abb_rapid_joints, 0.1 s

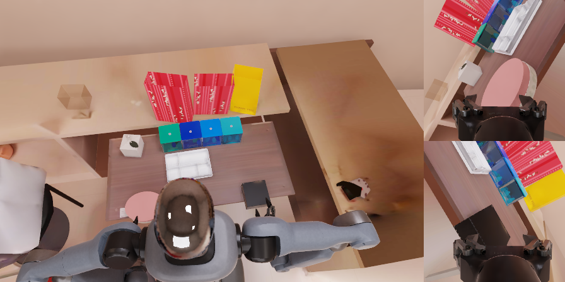R joints -38 8 -89 117 6 -7 76, 227 -329 106, 91 8 -41, 40 -45 80, 90. L joints 84 -23 51 -121 -6 22 -87, 164 264 105, 91 9 -41, -31 -53 -79, 88. Camera -105 -47 1399, 48 -3 -88, -4 -100 1
T_ROB_R: MoveAbsJ [-37.8,8.1,-89.2,117.5,5.9,-7.0,76.4], vmax, fine, tool0;
T_ROB_R: g_MoveTo 89.5;
T_ROB_L: MoveAbsJ [83.9,-23.2,50.8,-120.9,-5.7,22.2,-86.7], vmax, fine, tool0;
T_ROB_L: g_MoveTo 87.9;

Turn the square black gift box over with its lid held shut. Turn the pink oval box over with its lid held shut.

T_ROB_R: MoveAbsJ [-45.8,14.7,-85.9,109.1,2.3,-11.8,85.3], vmax, fine, tool0;
T_ROB_R: g_MoveTo 88.0;
T_ROB_L: MoveAbsJ [93.5,-29.6,42.0,-111.6,3.3,25.6,-87.6], vmax, fine, tool0;
T_ROB_L: g_MoveTo 87.7;
